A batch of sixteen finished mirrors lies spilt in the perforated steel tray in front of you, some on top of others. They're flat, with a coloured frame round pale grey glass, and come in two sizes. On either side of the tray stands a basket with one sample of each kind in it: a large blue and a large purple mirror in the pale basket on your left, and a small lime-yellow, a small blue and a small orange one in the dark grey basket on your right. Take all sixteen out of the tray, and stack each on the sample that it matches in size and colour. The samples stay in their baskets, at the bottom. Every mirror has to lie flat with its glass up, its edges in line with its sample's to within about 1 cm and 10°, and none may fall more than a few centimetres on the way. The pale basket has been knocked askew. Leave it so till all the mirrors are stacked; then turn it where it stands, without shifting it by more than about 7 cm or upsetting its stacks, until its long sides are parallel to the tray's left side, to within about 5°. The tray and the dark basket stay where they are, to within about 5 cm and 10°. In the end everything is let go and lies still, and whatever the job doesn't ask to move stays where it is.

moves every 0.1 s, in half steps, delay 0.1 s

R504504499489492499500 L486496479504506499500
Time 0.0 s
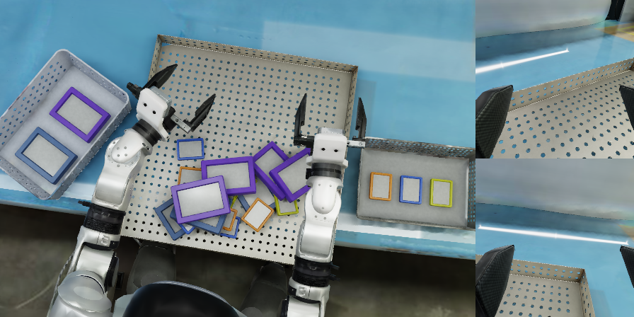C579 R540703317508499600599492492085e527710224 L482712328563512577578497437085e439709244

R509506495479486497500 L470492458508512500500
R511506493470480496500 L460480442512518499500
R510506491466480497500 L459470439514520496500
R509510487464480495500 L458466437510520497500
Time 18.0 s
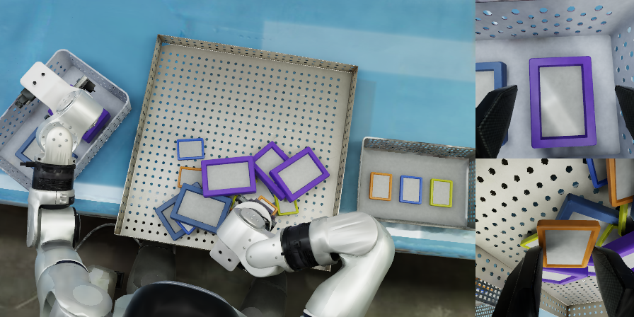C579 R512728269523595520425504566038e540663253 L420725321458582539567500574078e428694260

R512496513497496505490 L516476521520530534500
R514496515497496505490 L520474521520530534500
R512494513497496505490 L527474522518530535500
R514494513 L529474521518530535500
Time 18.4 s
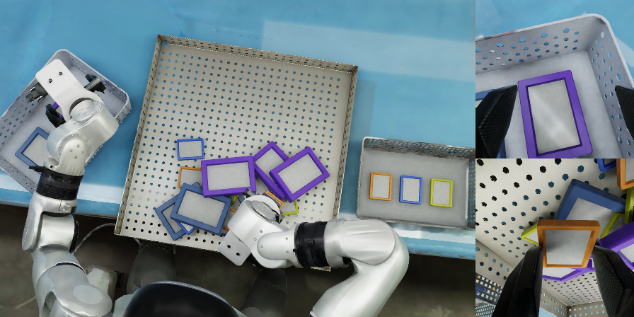C579 R515727271520596519424503565038e544661250 L422721325452568556579506561078e427695258

R514496513497496503490 L530478521518528535500
R514496513497496503490 L532478518520528534500
R516496514499496504490 L533480516518528535500
R516494512499496504490 L535482513518528535500
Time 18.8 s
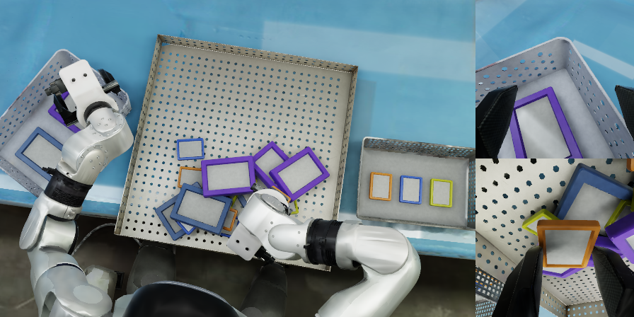C579 R518726273519597518422503563038e547659247 L428717329452552571587517547078e427695257

R516494512499496504490 L536484511518528535500
R516494512499496504490 L536486509518528535500
R518494512499496504490 L537488507516530535500
R518494512 L536490505516530535500
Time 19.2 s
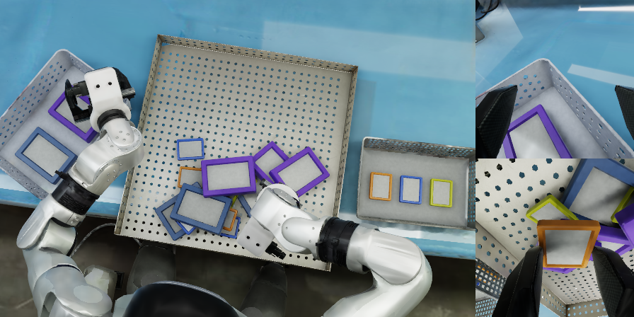C579 R521725275516597518421502561038e550657245 L434714331457535583589531533078e426696256

R517496510499496504490 L538490502516528537500
R517496510501496504490 L538490502518528537500
R519496509501494502490 L539492500518530535500
R519496509 L539492498516530535500
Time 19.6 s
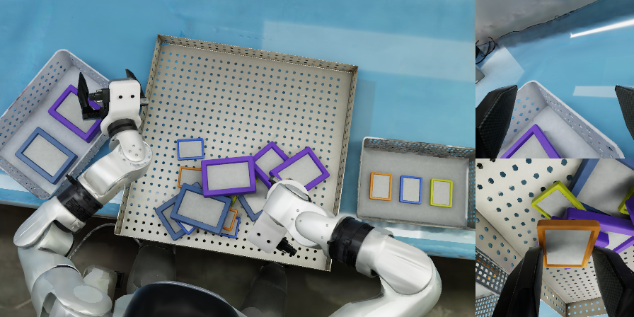C579 R524724276514597518419501559038e552656242 L441712332467519593586547521078e425695256

R521496509501496502490 L538494496516530535500
R522496511501496502490 L540494493516530535500
R522496511501494502490 L540494493516530535500
R522496511502494501490 L537496492516528535500
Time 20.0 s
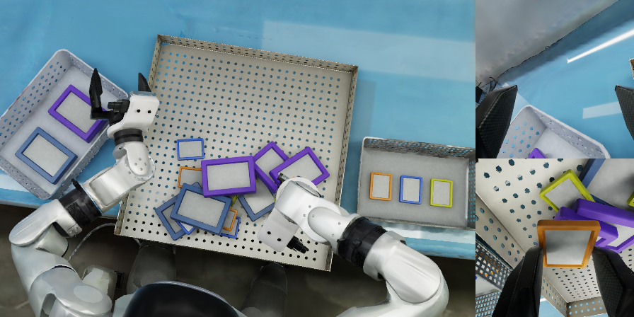C579 R528724277512598517418500557038e553655240 L448711331483506598578562510078e423694255

R523496508502494501490 L537498492516528535500e497502495
R523496508 L537496492518530535500
R523496508502496501490 L537494490518530535500
R523496508502496501490 L536498488516530535500
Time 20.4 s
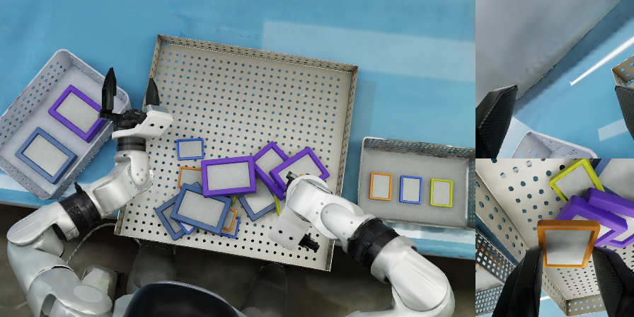C579 R531723278511598519416499554038e555654237 L454710330501495600565576503078e422694255

R523496508502494501490 L536500488515530533505
R523496508502494501490 L538498488517530533505
R525496508502494501490 L536498488518532535500
R525496508504494499490 L536498486516532535500
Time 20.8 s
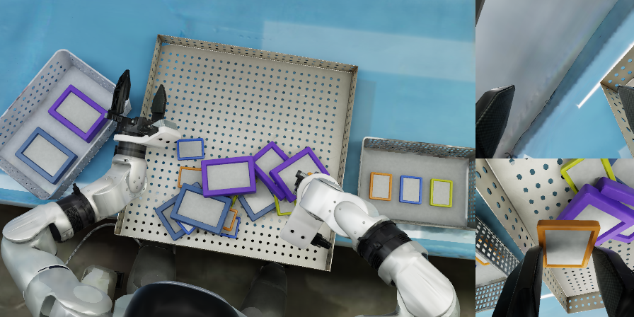C579 R535722279509598520414497551038e556653235 L461710328520489597549587500082e421692256

R525496508 L533500485516530535500
R525496508504496499490 L535502484515530533500
R525496508502496501490 L533504485515530533500
R524496506502494501490 L531506483516532535500
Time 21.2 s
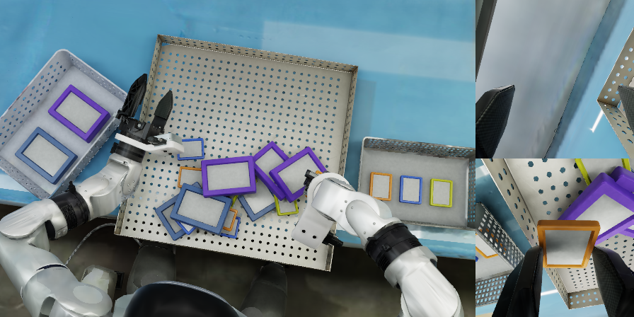C579 R539722280508597522412497548038e557653234 L467709325541487590531595500082e420689257

R524496506502494499490 L528506482516532535500
R524496506504496499490 L528506482516530535500
R524496506504496499490 L528508482515530533500
R526496505504496499490 L526510483515530533500
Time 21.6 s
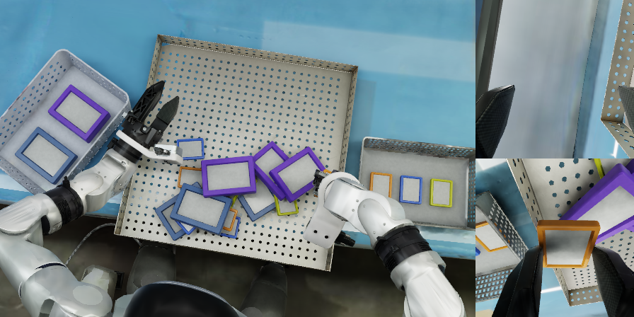C579 R542721280507597523410496544038e557652232 L473710322560489580512599504082e419686259

R526496505504494499490 L524510483515530533500
R526496505 L524510481516530535500
R526496505502496499490 L522512482516530535500
R526496505502496499490 L522512482515530533500
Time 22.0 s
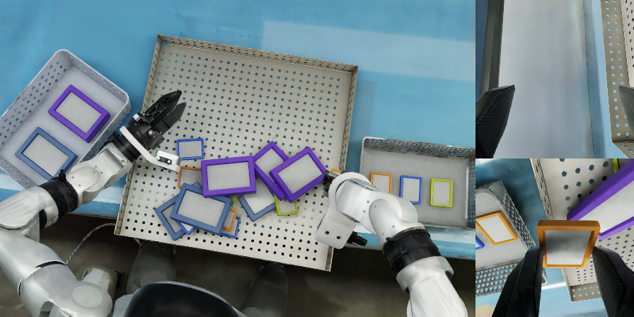C579 R546721281507597525409496541038e558652231 L479710318575496566495599513082e419682261

R526496505504496499490 L520512482515530533500
R526496505504496499490 L518512483515530533500
R526496505504496499490 L518514483516530535500
R528496505503496497490 L518514481516530535500
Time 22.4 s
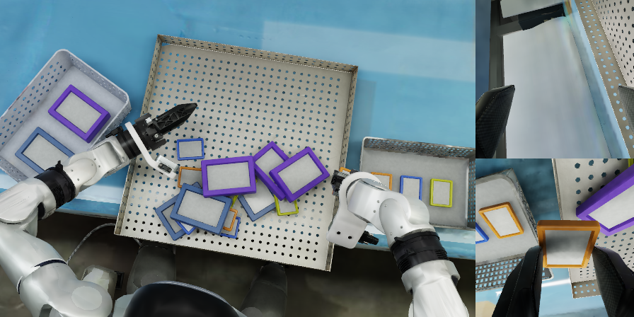C579 R550720281506596527407496537038e558652230 L484712313587506549480595524082e420679263

R528496505503496497490 L516514481518530535500
R528498503501496498490 L514514484517530533500
R528498503501496498490 L514514484515530533500
R528498503501496498490 L512514484515528533500
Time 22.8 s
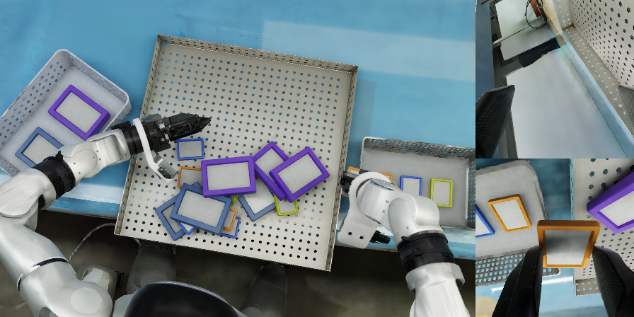C579 R553720281506596528406497534038e558652229 L488714309593519532469587538082e421675266

R528498505503496497490 L512514482515528533500
R528500505503496497490 L512514484517528533500
R530502502503496497490 L512512482517530533500
R529504500501496498490 L512512482517530533500
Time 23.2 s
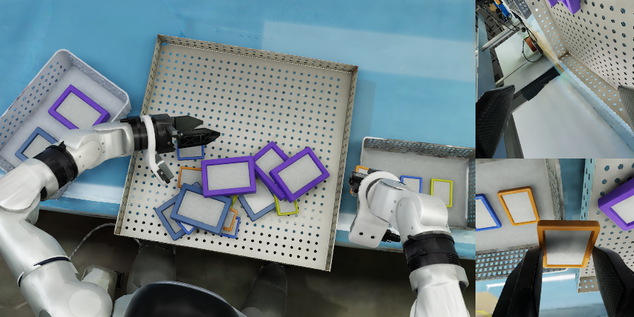C579 R557720282507595530405497530038e558652229 L491716304592535517461576552082e424672268

R529508500 L514512482517530533500
R527510501499496498490 L514514482517530533500
R525512502499496496490 L512512482517530531500
R525512502501496496490 L510512483517530531500
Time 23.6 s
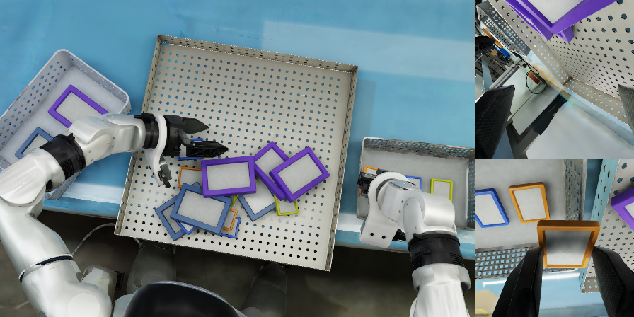C579 R561721282506595530404498526038e559653230 L494718299586551504460563567082e427668271

R525514500501496496490 L510510485517530531500
R523516502 L510510485519528532500
R523516502501496496490 L508510485519528532500e524488512
R521518503 L507510486518530530500
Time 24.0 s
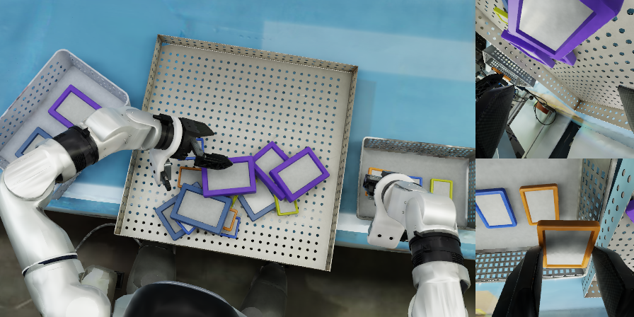C579 R564724282507595530403500523038e559654230 L496721294574567493464549579082e432664273

R521518503501496496490 L509504487520530530500
R519518503 L512500491522530527500
R519518503501496496490 L508504485520530530500
R518518504 L507508488518528528500
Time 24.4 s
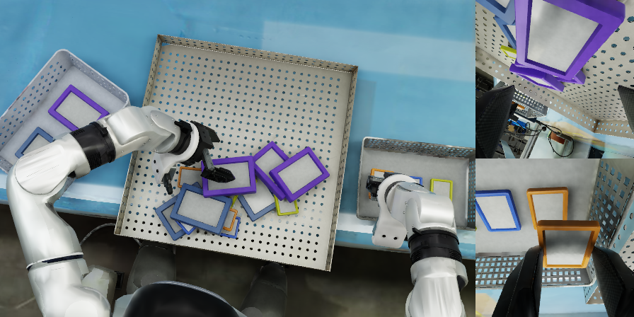C579 R566727282507595530402501520038e558655231 L497723289560579487474534590082e436662275

R515512502 L503504495513518519500
R513510503499500498490 L502502499512514515500
R513510503499498498490 L504500499514516515500
R515512500 L507500496515520519500
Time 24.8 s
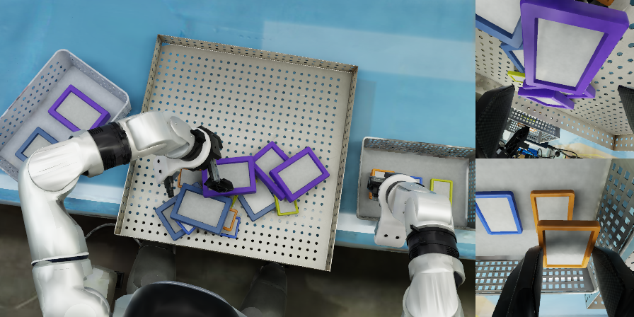C579 R567729282507595530402502518038e558657232 L497724286548586486482526595082e441660276

R516512500501498498490 L505500497518522520500
R515512500 L503500497518522522500
R513508503 L503498503514514515500
R511504501 L503498510510506508500
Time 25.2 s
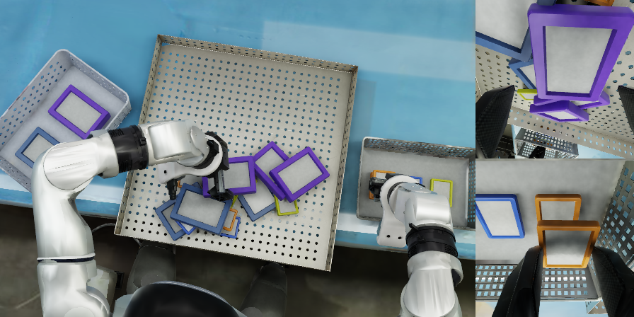C579 R568731282507595530401502517038e558658233 L497725282535592486494517598082e446658277

R508502500 L504496514506500500500
R508502500 L507494511
R508502500 L507494511
R508502498 L507494512
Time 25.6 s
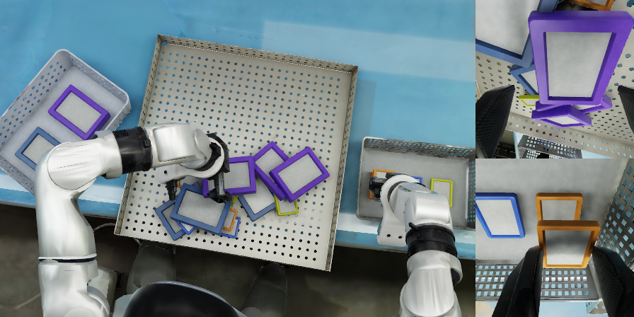C579 R568731283507595530401502517038e558658233 L497725283534593487494516598082e447657277

R506502498 L507494511
L506494509
L505496503
L502498501
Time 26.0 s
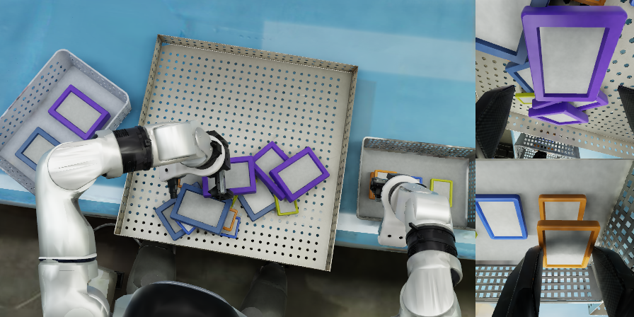C579 R568731282507595530401502517038e558658233 L497725284535593489493515599082e447657277

hold
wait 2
R502516501 L500518500499500498500
R505532503501500498490 L501534502498500494500
R503534505 L500540500
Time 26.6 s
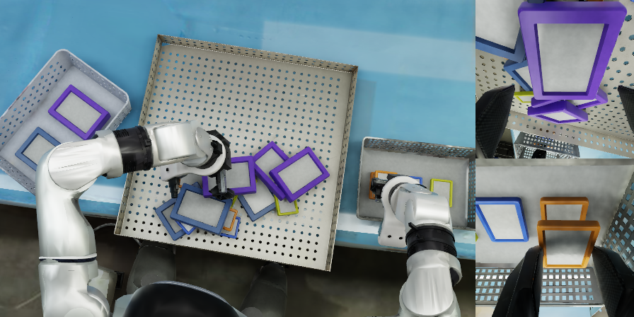C579 R569734282508595530402503518038e558659234 L498727284537592489494515599082e447659277

R502526506 L498536501
R502516506 L498526499
R499512504 L496520499
R499506502 L495514497
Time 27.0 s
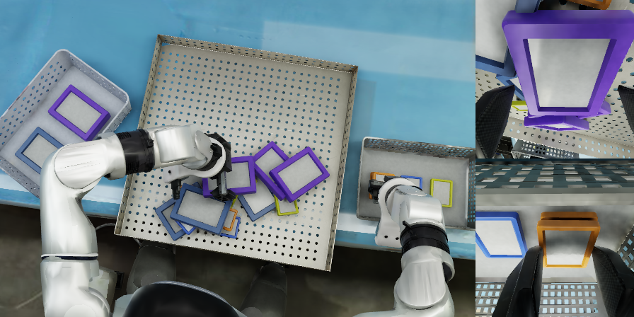C579 R569738283509595531402503517038e557662235 L498731284538592489494515599082e447662277

L495510497e504496501
L495508497e504494499
L495506497
R498500501501498502514 L497504497498498501469
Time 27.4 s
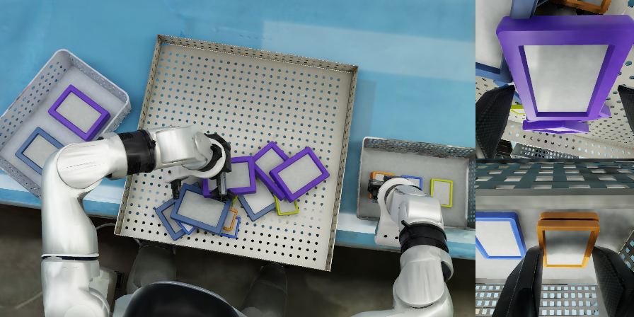C579 R569739283509595531402503517038e557663235 L498732284538592489494514599082e448661277

R498500501501498502514 L498502499500498500469
R500500500500500500510 L497502497500498500482
L497502497498500501487
L498502499498500501487
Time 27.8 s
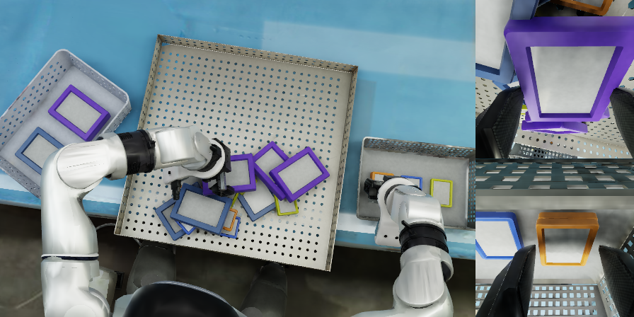C579 R569739283508595531401503517050e557663235 L498732284538592490493514599065e447661277

L498502499499500502487
R498492501 L500494500
R498482501 L498486501
R498466499 L499472502
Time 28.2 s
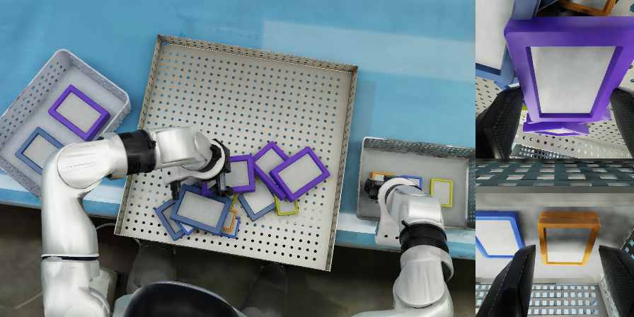C579 R569737283509595532401503517050e557661235 L498732284537592489493514599065e447660277

R499456498 L501462502
R499456496 L502458501
R497460497 L502458499
R497476497 L502472499
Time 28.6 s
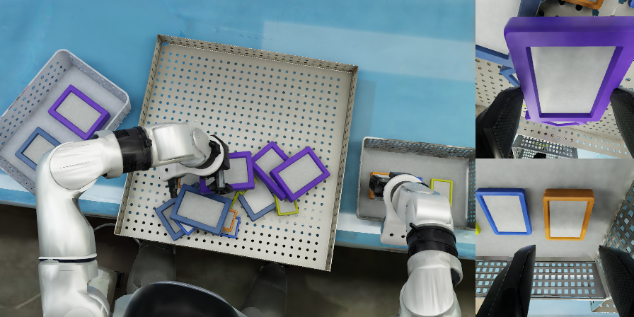C579 R570729283509594532402504517050e558658233 L497725285536592489493514599065e447657277

R497490497 L502486499
L504494499
L504494501
L504494501
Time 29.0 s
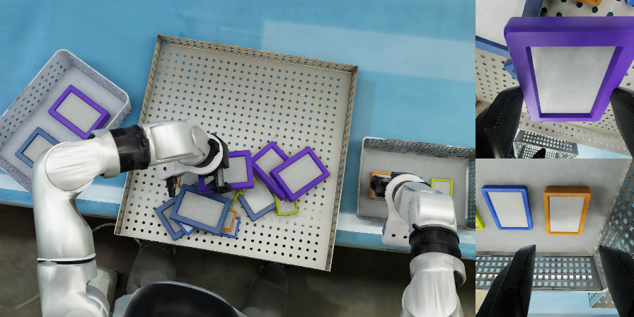C579 R570728283509595531401504517050e558656233 L497724285536592489493515599065e447656276

L504494501
L504496501
L502496501
hold
hold
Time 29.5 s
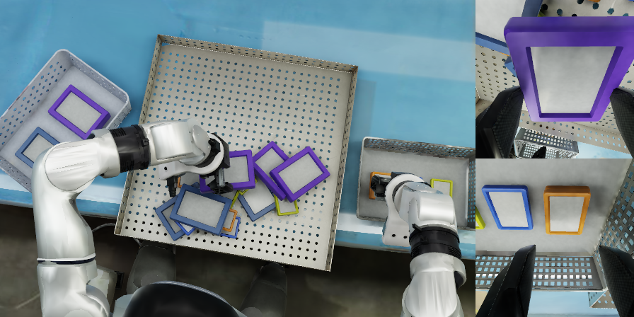C579 R570728283509595531401504517050e558656233 L497723285537592489494515599065e446655276

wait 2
L485500514500486500490
L472498526500472500490
L461498533501460502490
L457500532497456503490
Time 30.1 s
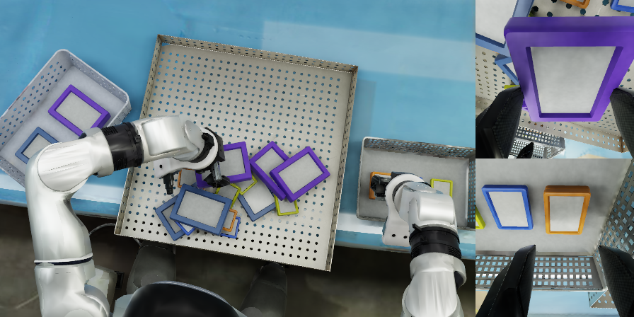C579 R570728283509595531401504517050e558656233 L494722289538592495480513597065e443655276

L455500533497454503490
L453500533497452503490
L453500531497454503490
L450498530497454503490
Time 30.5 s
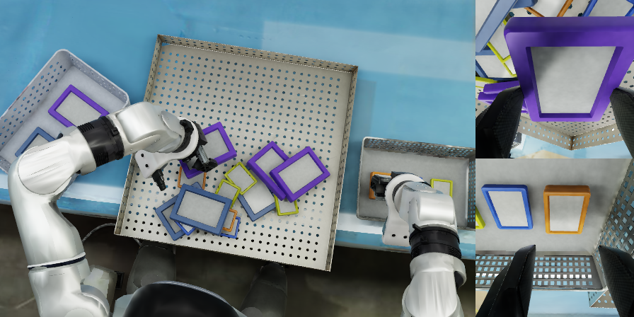C579 R570728283509595531401504517050e558656233 L486721297536593506453513587065e438655275

L450498530499454502490
L450498530499454502490
L450498528499454502490
L448496529497454503490
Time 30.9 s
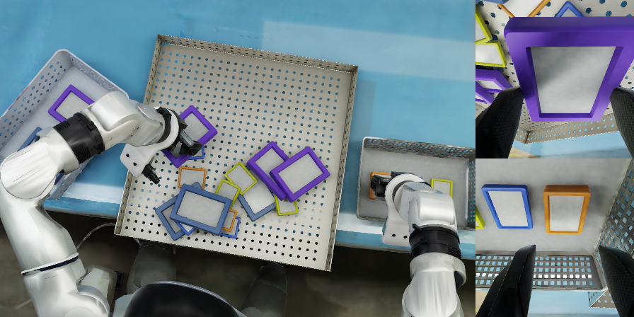C579 R570728283509595531401504517050e558656233 L477720304532593516430512571065e433654273

L447496527497452503490
L447498525497452503490
L444498523499452502490
L442498524499452502490
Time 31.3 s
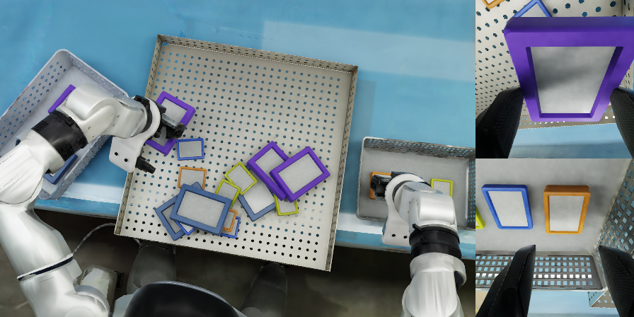C579 R570728283509595531401504517050e558656233 L468718310525594525413511548065e430654271

L444498523499454502490
L444500521497452503490
L441502520497452503490
L441502518497452503490
